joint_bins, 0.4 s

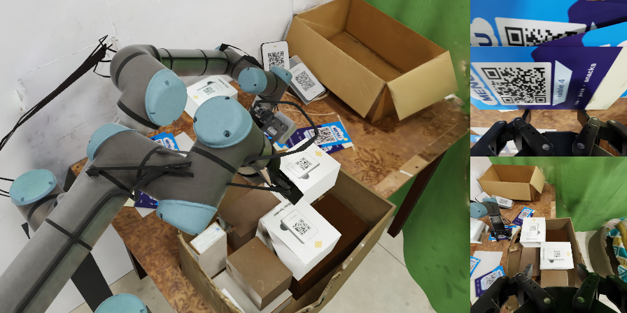R joints -71 -55 -111 -77 83 -164, 379 -269 431, 47 2 -88, 2 -100 -1, 88. L joints -87 -139 -67 -99 90 -180, 602 117 4, -59 -3 -81, 5 -100 0, 88. Camera -18 -615 1126, 41 50 -76, 77 -63 0

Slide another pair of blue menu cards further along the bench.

128 128 128 128 128 128 255 128 120 144 120 128 128 255
